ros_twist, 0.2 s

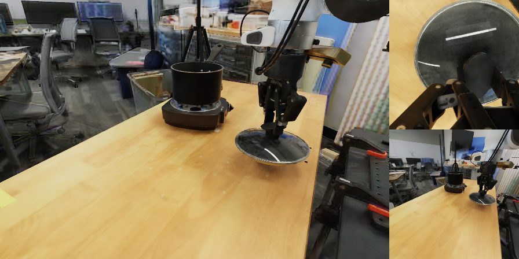R 370 102 105, -1 1 -100, -77 63 1, 37. Camera 245 587 331, 52 -73 -45, -81 -59 1

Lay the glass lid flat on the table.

twist: {linear: {x: 0.001, y: 0.003, z: -0.072}, angular: {x: -0.01, y: -0.03, z: 0.05}}
gripper: {position: 0.000}
